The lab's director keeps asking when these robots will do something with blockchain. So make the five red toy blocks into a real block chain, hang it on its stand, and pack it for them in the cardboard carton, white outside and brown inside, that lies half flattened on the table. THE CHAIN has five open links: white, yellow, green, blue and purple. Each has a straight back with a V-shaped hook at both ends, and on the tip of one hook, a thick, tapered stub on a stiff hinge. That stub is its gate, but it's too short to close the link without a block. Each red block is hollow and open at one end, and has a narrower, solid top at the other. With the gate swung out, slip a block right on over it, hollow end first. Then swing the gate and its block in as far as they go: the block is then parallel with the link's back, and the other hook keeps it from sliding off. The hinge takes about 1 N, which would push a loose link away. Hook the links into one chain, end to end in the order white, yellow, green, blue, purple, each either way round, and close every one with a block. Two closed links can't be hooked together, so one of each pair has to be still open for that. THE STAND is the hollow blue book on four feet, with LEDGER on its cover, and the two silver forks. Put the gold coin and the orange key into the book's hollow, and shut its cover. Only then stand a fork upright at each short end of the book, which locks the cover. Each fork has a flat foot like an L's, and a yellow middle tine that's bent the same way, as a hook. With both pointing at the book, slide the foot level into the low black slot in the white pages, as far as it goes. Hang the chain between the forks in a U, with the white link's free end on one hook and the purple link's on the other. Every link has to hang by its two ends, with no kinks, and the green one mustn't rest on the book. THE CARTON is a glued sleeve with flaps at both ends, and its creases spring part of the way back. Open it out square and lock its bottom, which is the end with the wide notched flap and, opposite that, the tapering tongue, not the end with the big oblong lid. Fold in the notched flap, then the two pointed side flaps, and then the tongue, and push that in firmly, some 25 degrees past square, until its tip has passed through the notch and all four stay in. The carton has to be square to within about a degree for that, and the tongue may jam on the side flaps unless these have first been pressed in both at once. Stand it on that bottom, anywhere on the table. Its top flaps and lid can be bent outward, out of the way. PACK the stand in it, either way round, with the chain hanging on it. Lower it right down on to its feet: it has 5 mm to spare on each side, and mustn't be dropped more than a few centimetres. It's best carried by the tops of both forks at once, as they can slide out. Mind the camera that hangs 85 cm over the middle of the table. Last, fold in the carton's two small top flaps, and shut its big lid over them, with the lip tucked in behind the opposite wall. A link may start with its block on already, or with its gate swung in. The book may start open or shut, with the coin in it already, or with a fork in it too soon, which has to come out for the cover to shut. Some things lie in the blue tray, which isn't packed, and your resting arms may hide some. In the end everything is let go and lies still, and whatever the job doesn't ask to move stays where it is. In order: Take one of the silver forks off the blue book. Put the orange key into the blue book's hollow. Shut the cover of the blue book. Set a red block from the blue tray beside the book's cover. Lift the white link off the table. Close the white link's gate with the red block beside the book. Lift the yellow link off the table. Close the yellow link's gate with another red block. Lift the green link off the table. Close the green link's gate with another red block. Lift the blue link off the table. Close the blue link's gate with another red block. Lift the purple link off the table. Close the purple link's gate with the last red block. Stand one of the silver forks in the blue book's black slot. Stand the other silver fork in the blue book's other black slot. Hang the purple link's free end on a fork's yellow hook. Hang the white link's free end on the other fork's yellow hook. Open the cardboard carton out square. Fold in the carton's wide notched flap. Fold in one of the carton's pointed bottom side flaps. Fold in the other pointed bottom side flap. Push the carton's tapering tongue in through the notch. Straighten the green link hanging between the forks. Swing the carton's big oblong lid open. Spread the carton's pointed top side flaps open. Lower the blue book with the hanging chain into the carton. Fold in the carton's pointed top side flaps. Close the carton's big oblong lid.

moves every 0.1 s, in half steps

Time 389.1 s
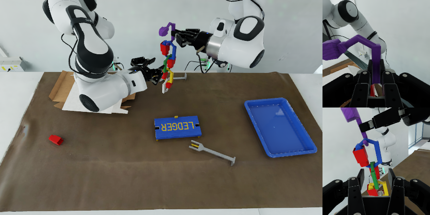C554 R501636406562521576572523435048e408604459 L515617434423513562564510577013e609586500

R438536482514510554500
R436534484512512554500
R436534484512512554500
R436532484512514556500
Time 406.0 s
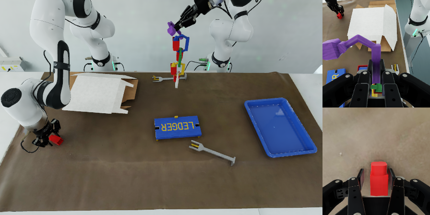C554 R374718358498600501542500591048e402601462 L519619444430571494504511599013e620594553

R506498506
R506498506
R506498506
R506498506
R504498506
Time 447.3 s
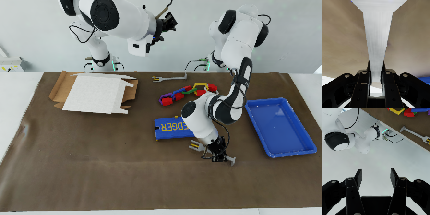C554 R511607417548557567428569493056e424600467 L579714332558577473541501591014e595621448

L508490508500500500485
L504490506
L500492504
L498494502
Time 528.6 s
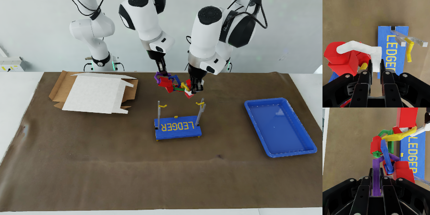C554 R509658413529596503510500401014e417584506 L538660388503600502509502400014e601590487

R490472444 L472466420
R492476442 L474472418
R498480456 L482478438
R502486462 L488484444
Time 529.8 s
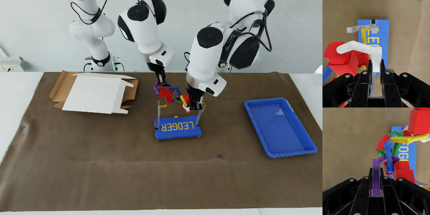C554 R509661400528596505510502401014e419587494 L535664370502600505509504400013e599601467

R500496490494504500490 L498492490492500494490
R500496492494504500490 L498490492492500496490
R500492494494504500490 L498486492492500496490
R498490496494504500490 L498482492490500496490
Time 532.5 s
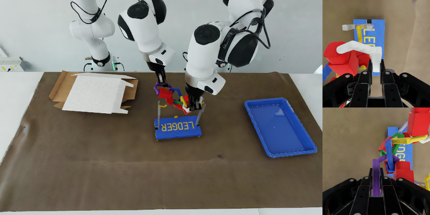C554 R509661399528596502508499400014e419586494 L534663368504600501509500400013e598601467

R498504502 L504502506
R498504502 L502502504
R498504502 L500502504
hold
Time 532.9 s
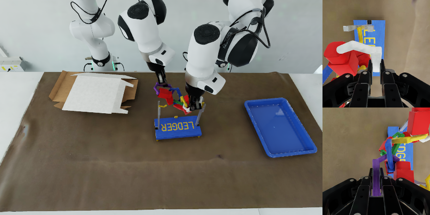C554 R509661399528596502508500400014e419586494 L535663368504600500509500400013e598601468

hold
hold
hold
hold
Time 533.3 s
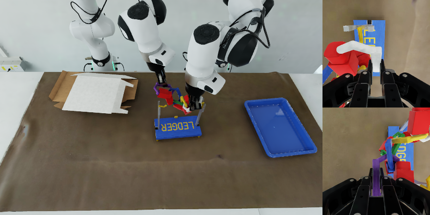C554 R509661399528596502508500400014e419586494 L535663368504600500509500400013e598601468

hold
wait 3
R496496506 L500496512
R494492514 L498492524
R490486526 L496486540
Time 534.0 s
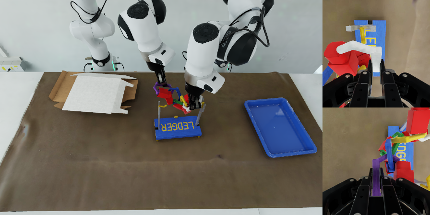C554 R508661400528596502508499400014e419586496 L534662370505600500509500400013e598600469

R486482536 L496482554
R484480546 L496478564
R482478552 L498478568500500500490
R484478554506500496490 L502478570502500500490
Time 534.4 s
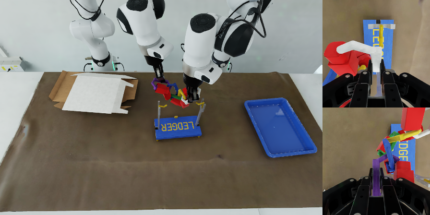C554 R506658404526597500508498400014e418585501 L533659378505600500508500400013e599596476

R484478552508500496490 L504480568504498502490
R480480540516502496490 L514484564510494508490
R478480528522506498490 L526490558516490512490
R478482514530510498490 L540494552524486516490
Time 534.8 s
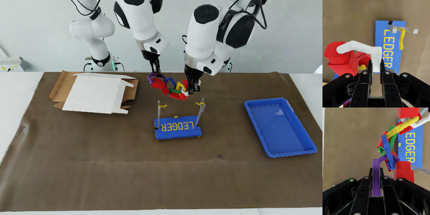C554 R501656410523597504506503400014e417584506 L535657386501600504512504401013e600592483

R480480504536512498490 L550496548530484520490
R488476496542512496490 L554496548534484522490
R494476488544512496490 L556496550534486524490
R500478482546514496490 L554494552534486524490
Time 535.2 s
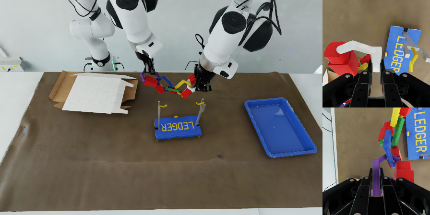C554 R494654412520596517498518402014e417585502 L543657392489598519522521405013e603590486

R502482478548514496490 L552492554534486524490
R502482476548514496490 L550492554534488524490
R502482476546512496490 L546490552534488524490
R510484480536508494490 L532492542526494518490
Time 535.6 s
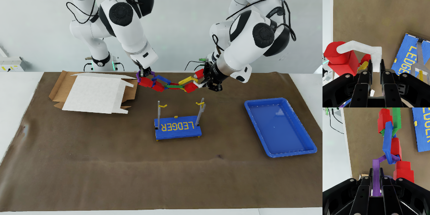C554 R490652411519592533490536407014e417587491 L551657397476591532529539412013e606589488

R512484482534508494490 L526492538524496516490
R512484486532508494490 L520490538522496516490
R510484488532508494490 L518488536522496516490
R510486486526506494490 L516488530518498512490
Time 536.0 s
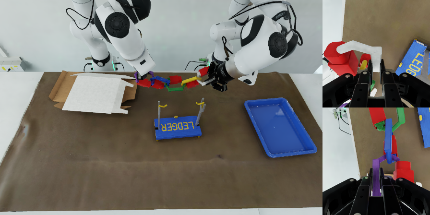C554 R489651410520588543485546412014e417589484 L555658400468586540531549419013e608589488

R512488484532508494490 L514490528522498512490
R514488484538510494490 L510490528528496512490
R514490484536510494490 L506492524526496512490
R514492478540512494490 L504496516534492510490
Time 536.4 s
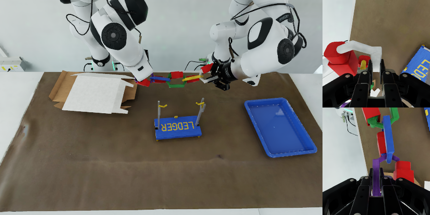C554 R489650410522582552480556420014e417593477 L558657404463581546532557425013e609589487

R514492478544514494490 L500500510542488508490
R514490478548516496490 L498502506548488508490
R512492476550516496490 L496500500548488510490
R512492476546514496490 L496496494544490510490
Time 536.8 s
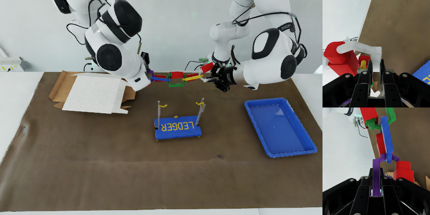C554 R489649409526571565472570434014e417598468 L558659407457571556537571440013e611591482

R512494476542512494490 L498492490540492510490
R512494480530506494490 L498488490530496508490
R510494484520502494490 L498484490520500506490
R510494490514500494490 L496480492514504506490
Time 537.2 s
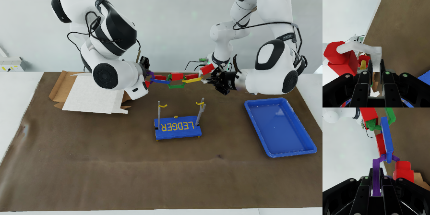C554 R489649407529564571470577444014e417603461 L558660406453564561539577450014e613594477

R510492494510500494490 L496478494510504506490
R510494496510500494490 L496480494508504506490
R510496496510500494490 L496482494508504506490
R510496496510498494490 L496482494508504506490
R510496496510498494490 L496482494508504506490
R510496496510498494490 L496482494508504506490
R510498496510498494490 L498482494508504506490
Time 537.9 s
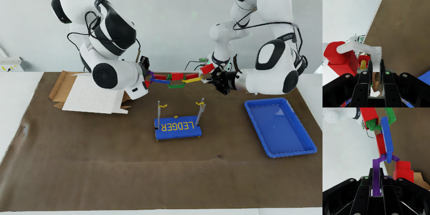C554 R489648407529563572470577444014e417603461 L558660406453563562539578450014e613594477

R510498496510500494490 L498484494508504506490
R510500494508500494490 L498486492508504504490
R510500494506500494490 L498488492508504504490
R508500494506500496490 L496488492506504504490
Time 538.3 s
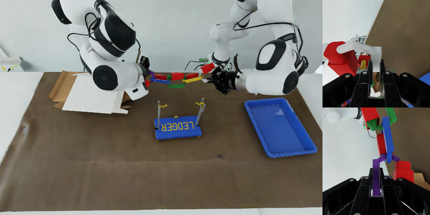C554 R490648407529562572470578445014e417604461 L558659407453562563538578451014e613594476

R508498494506500496490 L496488492506504504490
R508498494506500496490 L496488492506504504490
R508500494506500496490 L496488494506504504490
R508500494506500496490 L496488494506504504490
R508500494506500496490 L496490492506504504490
R508500494506500496490 L496490492506504504490
R508500494506500496490 L496490492504504504490
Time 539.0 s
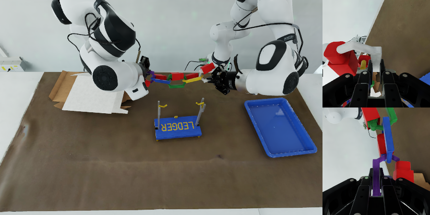C554 R490648407530562573470579446014e418604460 L558659406453562563538578451014e613594476

R506500494506500496490 L496488492504504504490
R506502494 L496488494504504504490
R504502496 L496488494504504504490
R504500498 L496490494504504504490
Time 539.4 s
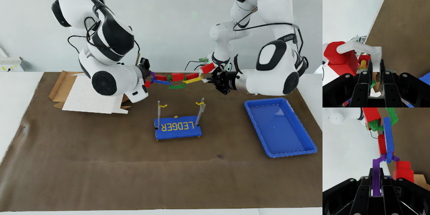C554 R490649406531559574472580448014e418606459 L558659406453562563538578451014e613594476

R504498500 L496490494504504504490
R504496502 L496490494504504504490
R504496502 L496490494504504504490
R504498502 L496490494504504504490
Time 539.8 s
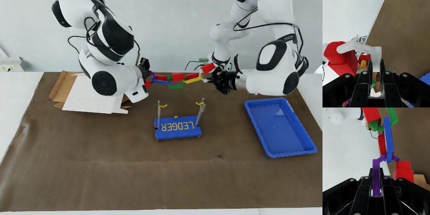C554 R490648406531559574472580448014e418606458 L558659406453562563538579451014e613594475

R504498502 L496490494504502504490
R504500502 L496494494
L496496496
L496498498
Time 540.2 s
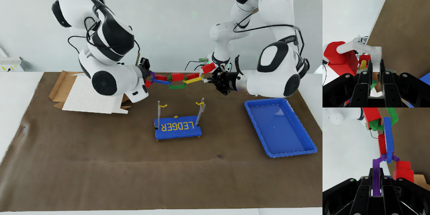C554 R490648406531559574472580448014e418606458 L558658406453560564536580452014e614595474

L496496500
L496496500
L498496500
hold
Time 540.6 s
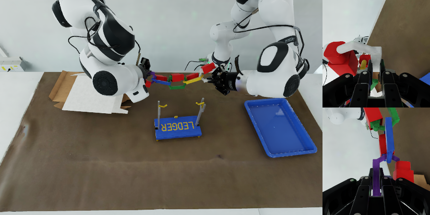C554 R491648406531559574472580447014e418606458 L558658406453560564536580452014e614595474

hold
hold
hold
hold
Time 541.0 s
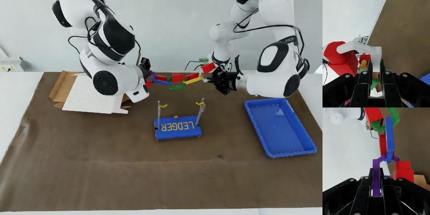C554 R491648406531560574472580447014e418606458 L558658406453560565536580452014e614595474

hold
hold
R512500496492496502490 L494500498498502500490
R524500492484492504490 L488500494494504502490
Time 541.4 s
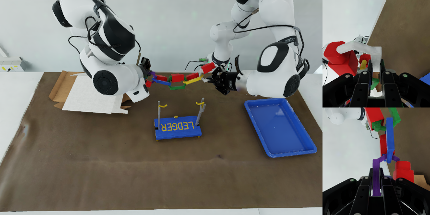C554 R492648406531560574472580447014e419606458 L558658406453560565536580452014e614595474

R542502486472486508490 L482502490490504502490
R552508478462482512490 L478504484486506502490
R560514470454478514490 L474506480482506502490
R564516462450476512490 L472510476480508502490
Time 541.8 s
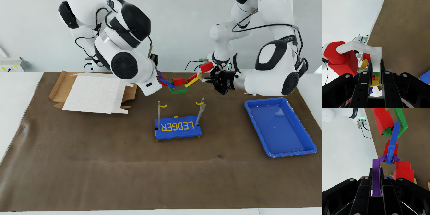C554 R499647406522572566473569433014e425607459 L555656404453561563535579449014e613595473

R558518452450474512490 L476514474478508502490
R550520444450472510490 L482516472476510502490
R540522434450470508490 L490518470476510502490
R534522428450470508490 L498518468476512500490
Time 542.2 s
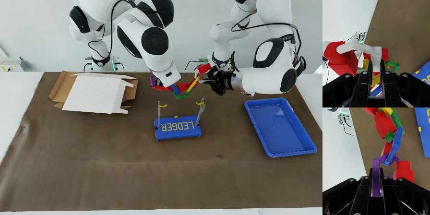C554 R507649401509586550479551416014e433611459 L552656402452565560532576444014e613595473

R530522424450468508490 L502518468476512498490
R528520424450468508490 L502518468476512498490
R528518424450468508490 L502520466476512498490
R528516424450466510490 L502520466476512498490
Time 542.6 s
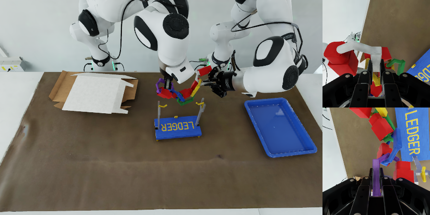C554 R512652393500595530489530405014e440614460 L553656398454568556530572438014e612596473

R522516426452466510490 L502522466476512498490
R520516426452466512490 L502522466474512496490
R510512442464474508490 L500520474478510496490
R500518450470476510490 L500522474478512496490
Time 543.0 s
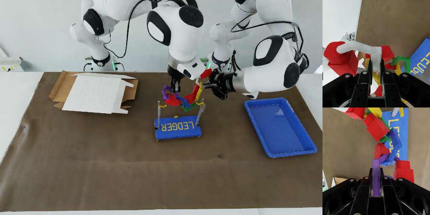C554 R517654385494599512499512401014e444614462 L553657395455572553529568432014e612596473

R492518456474478510490 L500524476478512496490
R488516462476480510490 L500524476478512496490
R486514472480482510490 L500524478480510496490
R484512480484484508490 L500522480484510496490
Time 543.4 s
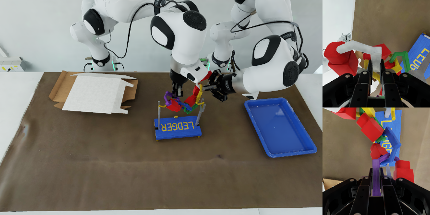C554 R518659381493600506503506400014e444614462 L553659393456575550528564428014e612596473

R482508486484486508490 L502522482486508496490
R480506488486488508490 L502522484486508496490
R478506490488488508490 L502522482486508496490
R478506492488488508490 L502522482488508496490
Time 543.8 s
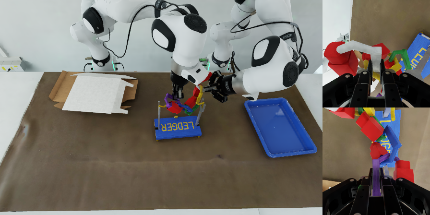C554 R518661380492600504504504400014e444613463 L553660392456575549528563428014e612596473

R478506490488488508490 L500522484488508496490
R478502490488488508490 L500520484488508496490
R478498490490490506490 L500518486488508498490
R478494492490490506490 L500514486488508498490
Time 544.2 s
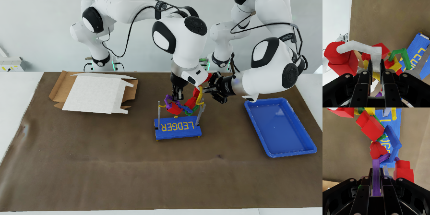C554 R518663380491600504505504400014e443613463 L553661392456576549528563427014e612596472

R478490490490490506490 L500514488488508496490
R480490492490490506490 L500512488488508496490
R480490492490490506490 L500512488488508496490
R480492492490490506490 L500514488488508496490
R480492492490490506490 L502514488490506496490
R480492492490490506490 L502514488490506496490
R480492492490490506490 L502514488490506496490
R480490492490490506490 L502514488490506496490
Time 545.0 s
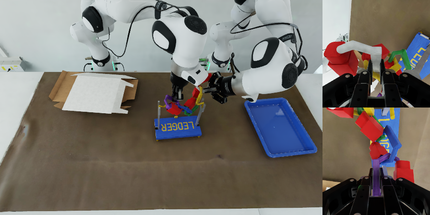C554 R518662379491600501506502400014e443612464 L553661391457576549528563427014e612596472

R482494496492490504490 L502512488490506496490
R484504502496492504490 L500510490490506498490
R486512504500494504490 L500508494492506498490
R488518504500496506490 L502506496494504498490
